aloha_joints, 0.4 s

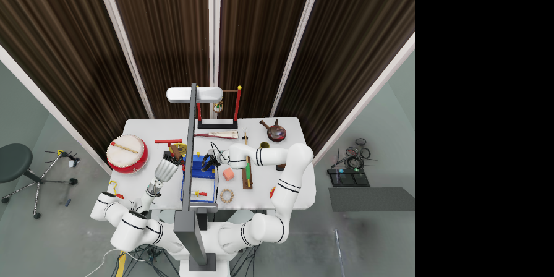R joints 89 -50 38 -115 84 48 -64, 310 9 295, -36 77 -52, 84 3 -54, 35, tips -10 94 118, -27 123 146, -23 74 84, -38 78 71, -54 82 61. L joints -28 -100 -6 -74 116 104 45, 355 119 310, 79 -52 -32, 5 -46 89, 14, tips -6 95 111, 11 109 145, 15 79 82, 32 81 74, 49 84 68. Camera -158 -37 1309, 53 2 -85, 1 -100 -2
[-0.487, -1.742, -0.100, -1.289, 2.027, 1.820, 0.788, 0.13, -0.006, 0.095, 0.111, 0.011, 0.109, 0.145, 0.015, 0.079, 0.082, 0.032, 0.081, 0.074, 0.049, 0.084, 0.068, 1.556, -0.865, 0.666, -2.009, 1.465, 0.840, -1.112, 0.33, -0.010, 0.094, 0.118, -0.027, 0.123, 0.146, -0.023, 0.074, 0.084, -0.038, 0.078, 0.071, -0.054, 0.082, 0.061]

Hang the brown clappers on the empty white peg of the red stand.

[-0.439, -1.684, -0.215, -1.282, 1.917, 1.974, 0.594, 0.00, -0.006, 0.095, 0.112, 0.011, 0.109, 0.145, 0.015, 0.079, 0.082, 0.032, 0.081, 0.074, 0.049, 0.084, 0.068, 1.556, -0.865, 0.666, -2.009, 1.466, 0.840, -1.112, 0.40, -0.010, 0.094, 0.118, -0.027, 0.123, 0.146, -0.023, 0.074, 0.084, -0.038, 0.078, 0.071, -0.054, 0.082, 0.061]
